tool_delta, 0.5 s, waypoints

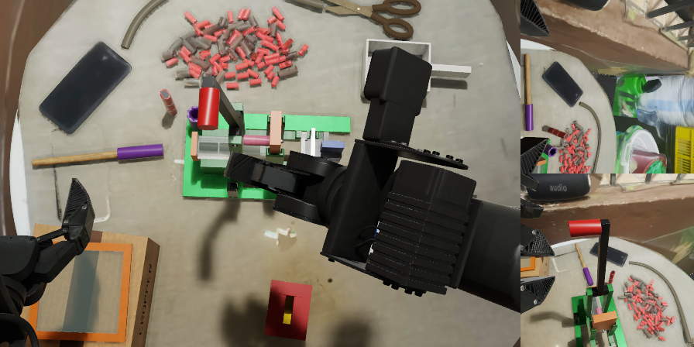R -8 684 146, -53 78 33, 79 59 -13, 25. L -258 754 154, -3 55 83, 100 -2 5, 108. Camera 1005, 0 98 21, 100 0 0

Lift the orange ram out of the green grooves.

R560569570437477478499
